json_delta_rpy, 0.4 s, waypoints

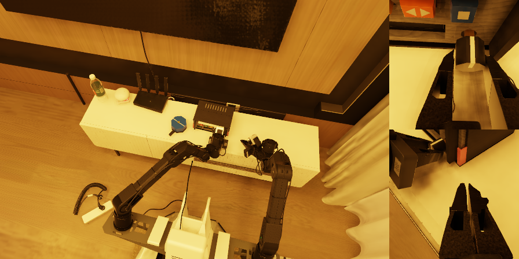R 487 -164 89, 60 71 -38, 76 -65 -1, 0. L 530 -34 22, 86 -6 -50, -3 -100 6, 24. Camera -202 -51 1320, 49 12 -86, 24 -97 1

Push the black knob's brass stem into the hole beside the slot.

{"right": {"position": {"x": 0.1, "y": 0.1, "z": -0.2}, "rotation": {"roll": 0.2, "pitch": -0.4, "yaw": 0.2}}, "left": {"position": {"x": 10.3, "y": 0.4, "z": -1.0}, "rotation": {"roll": 0.1, "pitch": 0.2, "yaw": 0.0}, "grip": 0.00}}
